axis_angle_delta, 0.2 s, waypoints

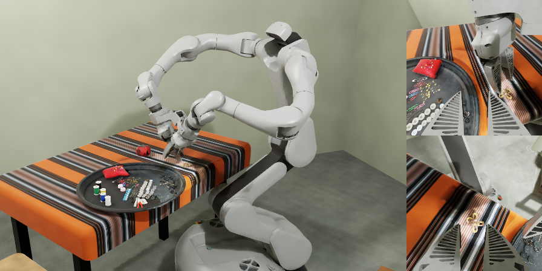R 433 -91 51, -37 18 -91, 45 89 -1, 54. L 500 -4 105, 20 -64 -74, -96 -30 0, 54. Camera 985 1677 826, -33 -88 -34, -94 35 0

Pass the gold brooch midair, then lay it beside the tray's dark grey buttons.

right position: 0.3 0.3 -0.3; rotation: 0.03 -0.55 0.84 0.9; gripper: 5.4
left position: 0.0 0.0 0.0; rotation: -0.37 0.44 -0.82 0.1; gripper: 5.3
